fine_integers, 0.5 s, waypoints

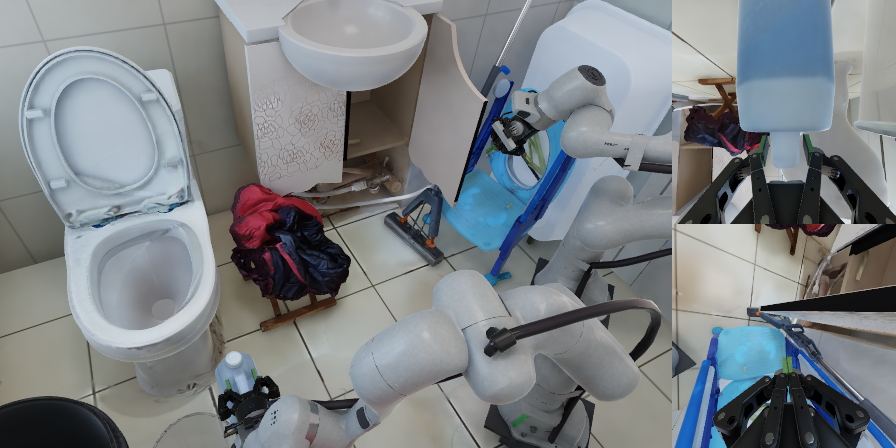R 335 -291 491, 49 -9 -87, 81 -31 49, 0. L 636 554 217, 72 -53 -45, 59 81 0, 58. Camera 221 913 1295, 32 -62 -72, -87 -49 4
33542,-29138,49094,22280,15743,5095,0,63634,55400,21716,6348,19553,-3995,5809

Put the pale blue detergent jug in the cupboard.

33536,-29138,49093,22301,15723,5101,0,63617,55533,21499,6262,19615,-3948,1827
